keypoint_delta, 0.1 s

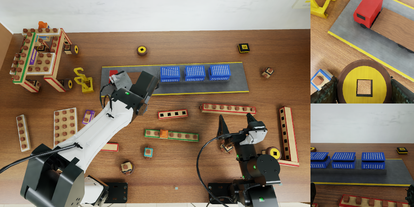R 263 608 181, -9 9 99, 100 5 9, 94. L -125 657 287, -36 78 52, 85 4 52, 51. Camera 785, -1 93 36, 100 1 0

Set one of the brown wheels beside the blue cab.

R500500500 L506516468463490489533495532
